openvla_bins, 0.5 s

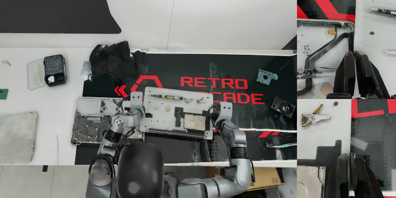R 292 71 1027, -10 -32 94, 98 16 16, 4. L -28 42 1033, 20 -21 96, 98 -1 -20, 4. Camera 1025, 1 -36 -93

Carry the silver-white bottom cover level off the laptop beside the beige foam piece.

149 127 129 129 125 129 0 148 127 129 127 127 128 0
